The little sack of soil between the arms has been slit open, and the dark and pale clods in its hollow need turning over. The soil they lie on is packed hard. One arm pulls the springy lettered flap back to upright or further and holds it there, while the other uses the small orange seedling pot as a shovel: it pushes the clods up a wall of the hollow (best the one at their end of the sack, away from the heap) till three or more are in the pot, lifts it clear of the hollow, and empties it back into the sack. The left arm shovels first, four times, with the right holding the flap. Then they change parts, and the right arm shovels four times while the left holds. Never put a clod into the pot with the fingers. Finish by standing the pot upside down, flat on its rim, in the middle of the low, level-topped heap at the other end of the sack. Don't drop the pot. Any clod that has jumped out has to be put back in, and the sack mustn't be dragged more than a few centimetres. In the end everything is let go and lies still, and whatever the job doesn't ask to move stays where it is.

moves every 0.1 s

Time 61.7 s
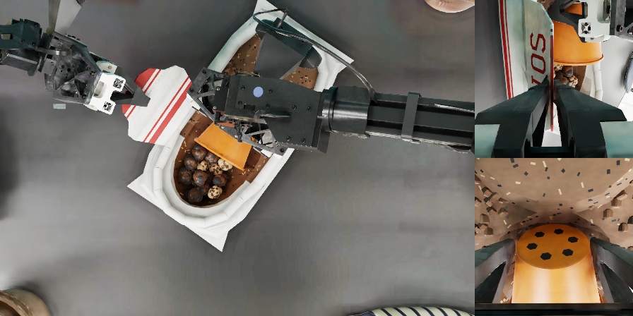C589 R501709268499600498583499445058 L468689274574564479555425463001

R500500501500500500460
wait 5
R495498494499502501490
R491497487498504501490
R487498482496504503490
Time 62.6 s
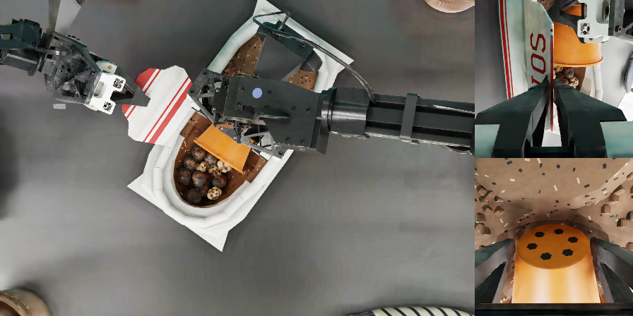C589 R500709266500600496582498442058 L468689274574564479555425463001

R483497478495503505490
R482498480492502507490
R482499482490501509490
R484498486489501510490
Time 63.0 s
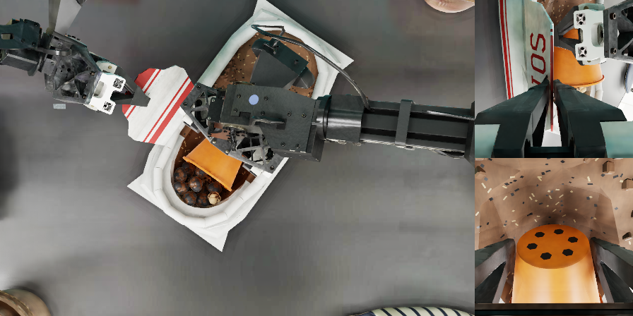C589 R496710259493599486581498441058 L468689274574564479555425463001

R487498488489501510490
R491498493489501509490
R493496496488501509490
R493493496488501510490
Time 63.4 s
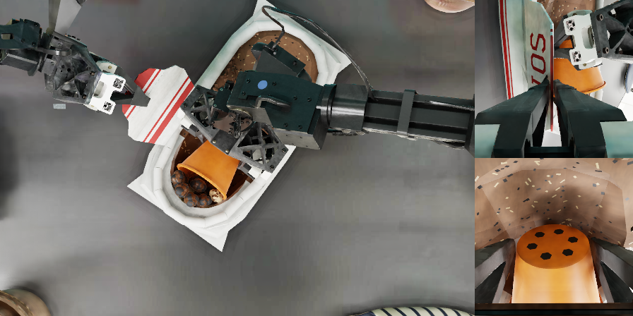C589 R494711256484595473581497442058 L468689274574564479555425463001

R494491496488502510490
R494487498489502510490
R495484500489502511490
R498478505489502511490
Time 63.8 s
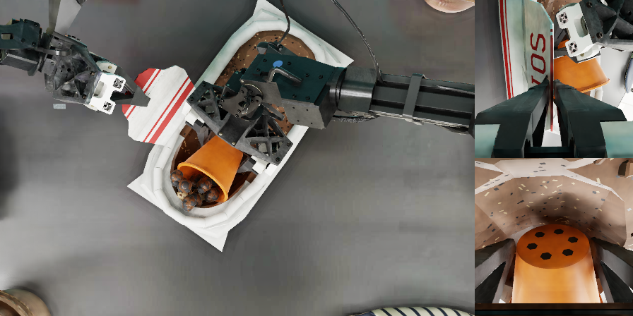C589 R494711255476588460582496442058 L468689274574564479555425463001

R500474510489502511490
R504463515492502509490
R506455518494502506490
R505445515497501505490
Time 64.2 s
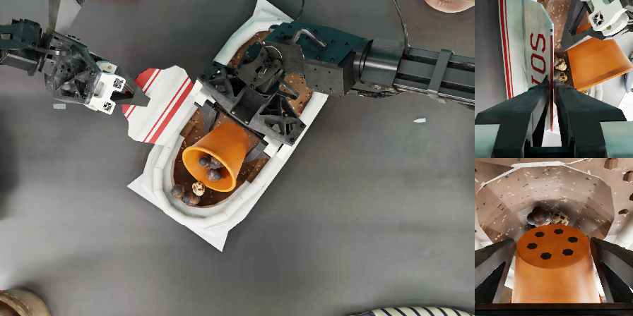C589 R497702260471583452581495442058 L468689274574564479555425463001

R504439513499501504490
R499453509500501504490
R495470506501501504490
R495483504501501503490
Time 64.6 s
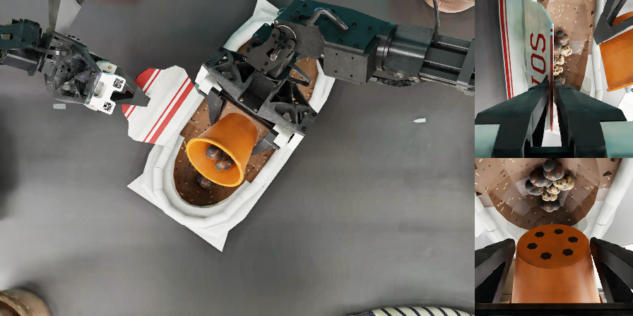C589 R499693261471582451582494442058 L468689274574564479555425463001

R494485504501502504490
R494485504501501504490
R494485504501501504490
R495488503500501503490
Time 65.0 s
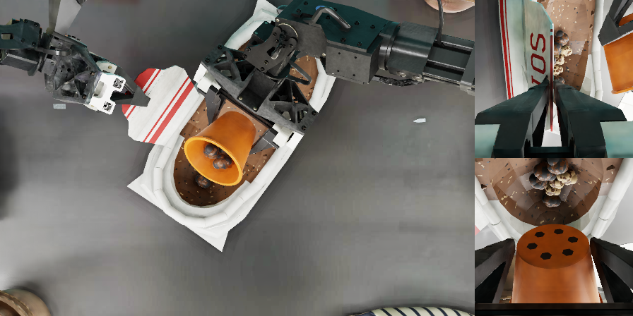C589 R498690262469582452581497442058 L468689274574564479555425463001

R496492502
R498496501
hold
hold
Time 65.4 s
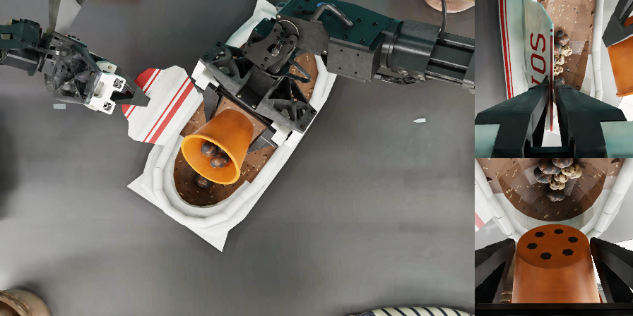C589 R497689262468581452581497442058 L468689274574564479555425463001

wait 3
R501507501507500495490
R503515503513501491490
R502515502517500488490
R501513497519498487490
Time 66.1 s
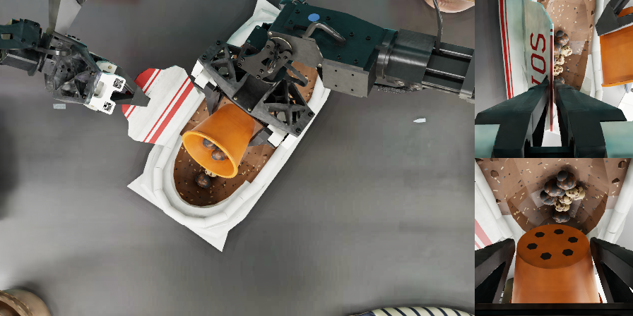C589 R498691265475590465579498438058 L468689274574564479555425463001

R500511496519497486490
R501512496519497485490
R501510497519497484490
R501509497519497484490
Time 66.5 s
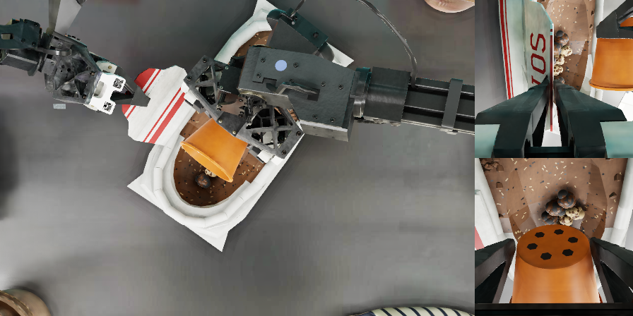C589 R498691264490599486579500438058 L468689274574564479555425463001

R501507498519497484490
R502505500519498484490
R504504503519498484490
R506503506520498484490
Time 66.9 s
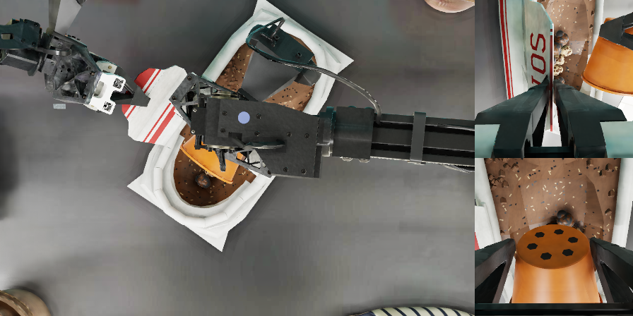C589 R498690265506599508579500439058 L468689274574564479555425463001

R510502512519498484490
R514501517519498484490
R519501525518499486490
R524503531516499488490
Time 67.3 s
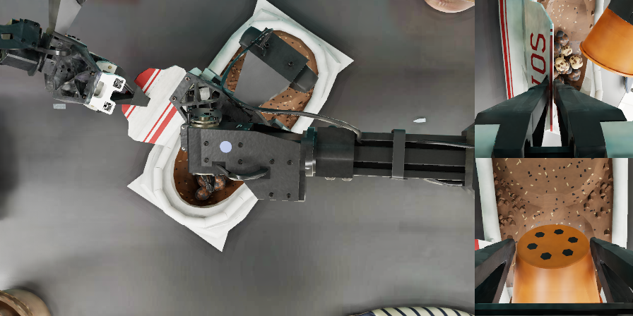C589 R503688271520594528580501439058 L468689274574564479555425463001

R523512530511499491490
R522519527508499493490
R515521519504499496490
R509522510
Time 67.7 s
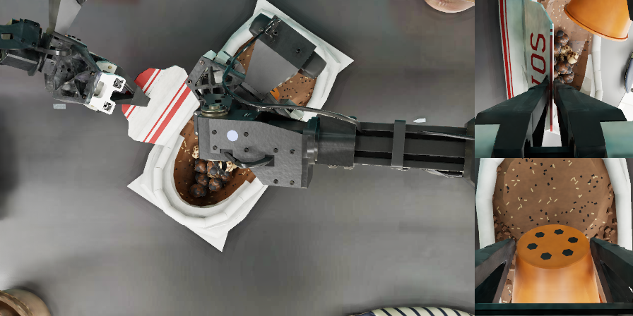C589 R508694278525591534580501440058 L468689274574564479555425463001

R501521498497499501490
R497522491494499503490
R495521487491499505490
R494520487490500505490
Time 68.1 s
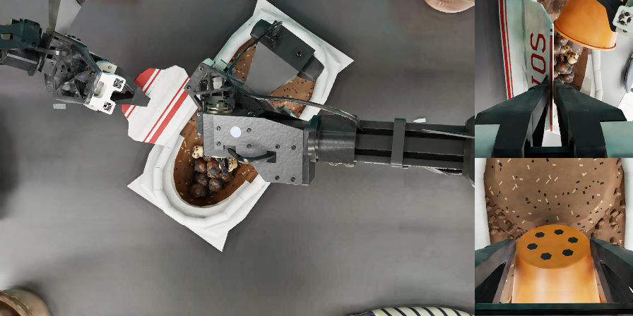C589 R505699274518595526580501439058 L468689274574564479555425463001

R494518488490500506490
R495518488490499506490
R495517487490498506490
R494514486489498507490
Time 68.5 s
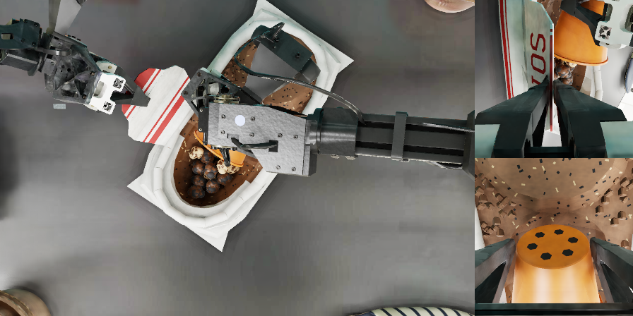C589 R501704269509599512579500439058 L468689274574564479555425463001

R494512487489499507490
R494511487489499507490
R494510487489499507490
R495510486489498507490
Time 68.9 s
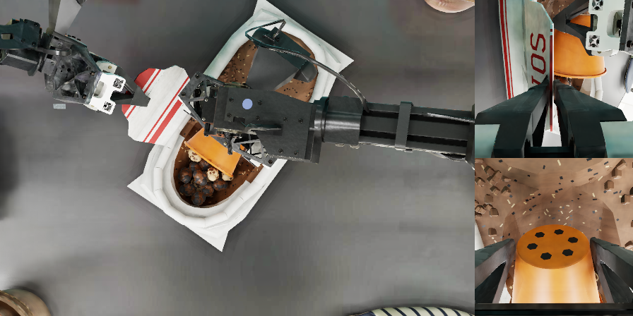C589 R498706265499600498579500439058 L468689274574564479555425463001

R495511483489498507490
R494510482489498507490
R494509482489498507490
R495507484489499507490
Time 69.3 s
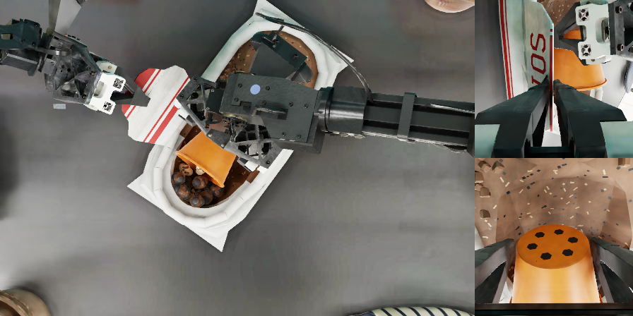C589 R494708261488598484579500439058 L468689274574564479555425463001

R497506485489499507490
R499506484488498507490
R501504485488498507490
R501503486488498507490
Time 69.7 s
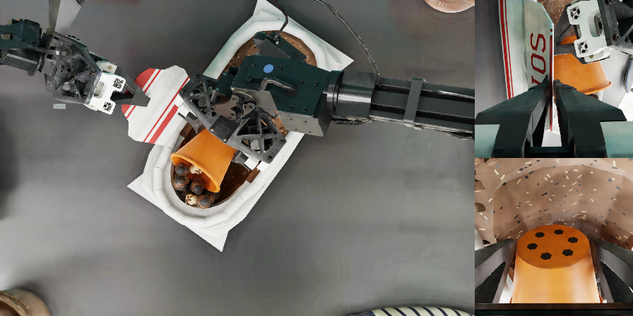C589 R492708259478593471579499439058 L468689274574564479555425463001

R503502488488498507490
R504500490488499507490
R507495495488499507490
R509491499488499507490
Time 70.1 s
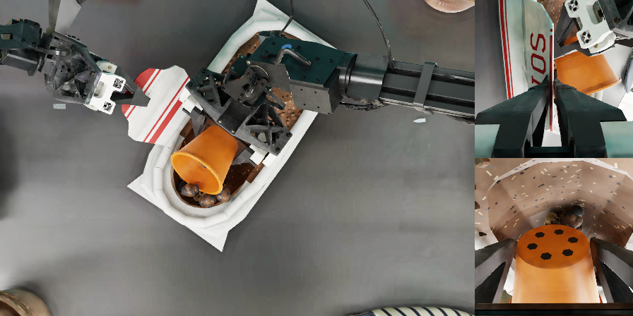C589 R492706258470585458580499440058 L468689274574564479555425463001

R513481506491499505490
R517473513494500503490
R516461513497500501490
R514454510
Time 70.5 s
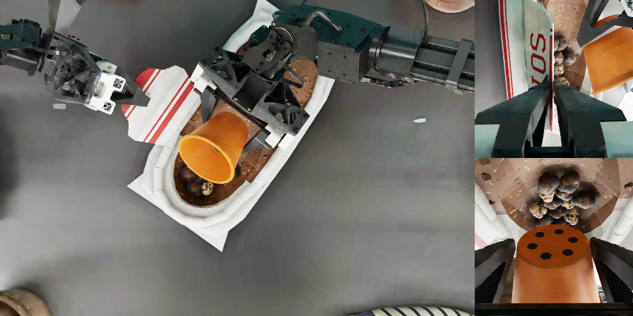C589 R496694262466581452580498440058 L468689274574564479555425463001

R509469504
R504486501
hold
hold
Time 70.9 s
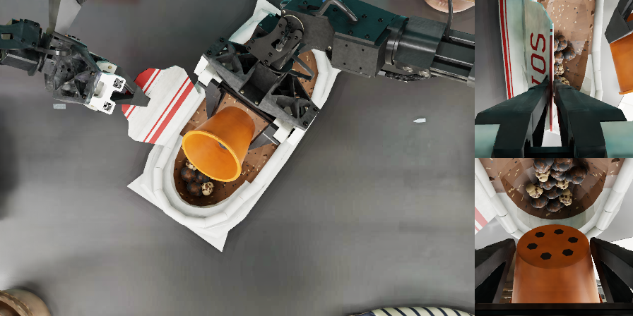C589 R498688263466581451580498441058 L468689274574564479555425463001

R501502500
hold
hold
hold
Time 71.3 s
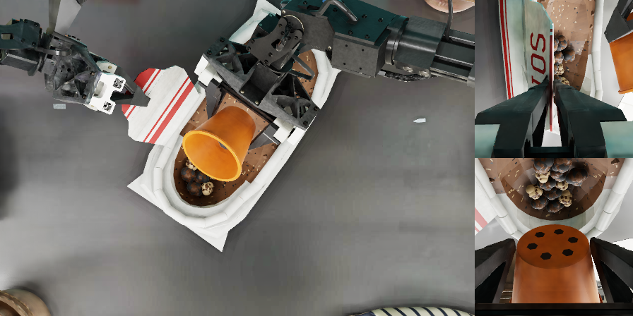C589 R498688263467581452580498441058 L468689274574564479555425463001

hold
hold
R500508500507499495490
R501515500513499490490
R501516498517499488490
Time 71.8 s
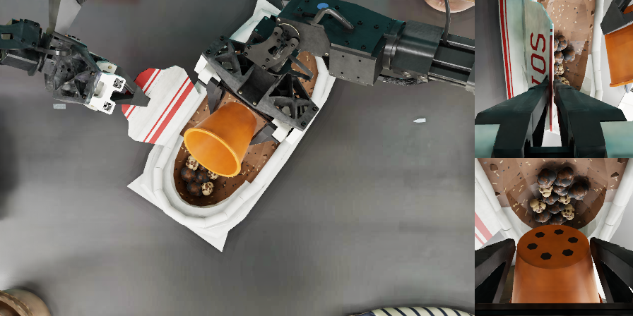C589 R498690265472587460579498439058 L468689274574564479555425463001

R500515496518498487490
R500514496518498486490
R500511498518498485490
R500508498519498485490
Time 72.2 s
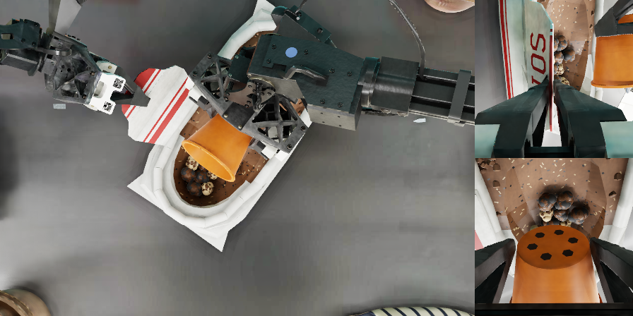C589 R498692264486597480579499439057 L468689274574564479555425463001

R500506498519498485490
R501505499519498485490
R502503501519498484490
R503502503519498484490
